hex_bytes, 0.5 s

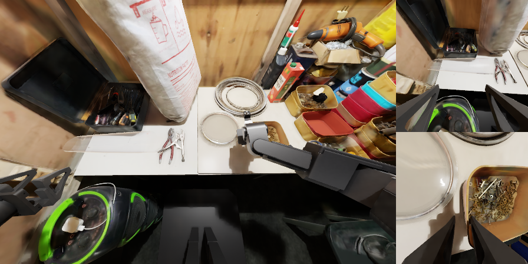R 241 509 258, 25 92 29, 97 -26 -1, 30. L -396 326 62, -6 55 83, 100 0 7, 88. Base. Camera 576, 0 87 50, 100 0 0

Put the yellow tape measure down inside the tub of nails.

7F6B785BA92F7F3406B268008008008008008001DE80580080D
